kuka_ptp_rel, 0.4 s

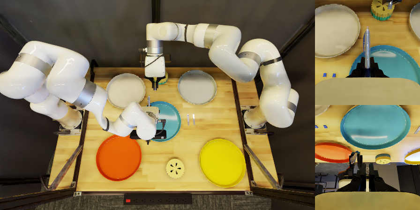R joints -29 46 -118 41 96 57, 117 46 205, -73 0 -69, 0 -100 0, 4. L joints -13 12 -58 43 63 50, 28 79 134, 61 0 -79, 0 -100 -1, 10. Camera -306 39 1015, 37 -1 -93, 0 -100 0

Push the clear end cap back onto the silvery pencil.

R: PTP_REL {A1 0.23, A2 10.61, A3 -13.71, A4 5.04, A5 5.07, A6 2.85}
R: GRIP(0.0)
L: GRIP(3.8)
